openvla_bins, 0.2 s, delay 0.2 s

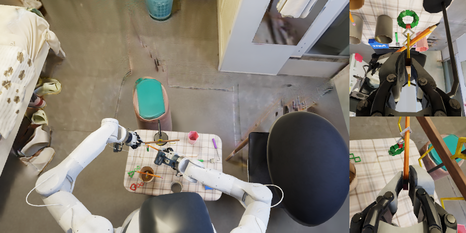R -84 195 1267, -73 -31 60, 41 -91 2, 7. L -184 146 1238, 49 33 81, -8 -90 42, 8. Camera 1433, 2 -42 -91

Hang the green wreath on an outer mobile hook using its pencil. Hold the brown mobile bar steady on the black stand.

129 128 128 128 128 128 0 128 128 128 128 128 128 0
